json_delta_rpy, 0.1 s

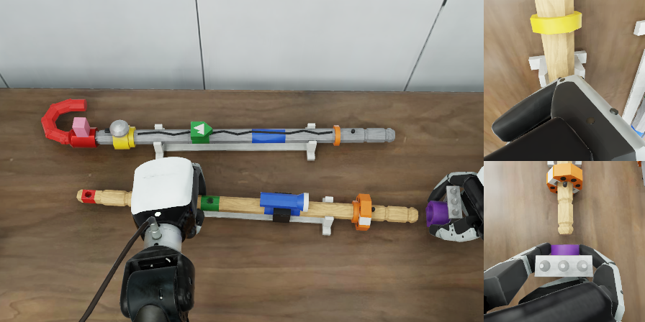R 475 -277 47, 3 46 -89, 100 -6 0, 35, tips -5 128 181, -7 181 177, -16 123 109, -30 128 112, -51 130 118. L 493 74 33, 10 -34 -94, 98 -11 15, 22, tips 46 141 167, 43 180 163, 39 129 100, 54 130 101, 76 130 103. Camera 150 8 844, 46 0 -89, 1 -100 0

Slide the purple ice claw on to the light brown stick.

{"right": {"position": {"x": -0.1, "y": 1.0, "z": -0.9}, "rotation": {"roll": 0.1, "pitch": 0.1, "yaw": 0.1}, "grip": 0.00}, "left": {"grip": 0.00}}
